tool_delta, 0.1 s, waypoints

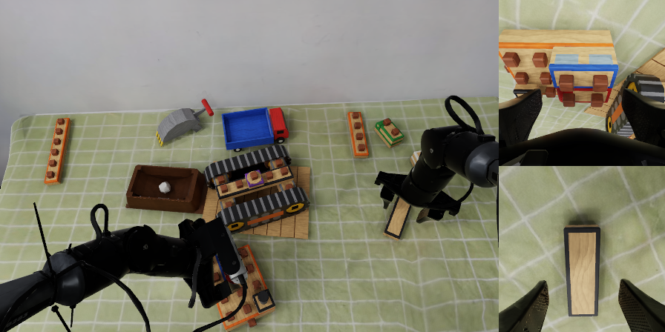R 271 665 315, 0 100 2, 88 1 -48, 58. L -80 633 201, 46 87 18, -38 0 92, 89. Camera 711, -4 84 54, 100 5 0

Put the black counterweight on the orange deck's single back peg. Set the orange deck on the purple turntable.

R499501518499498501499 L501500512500500499501
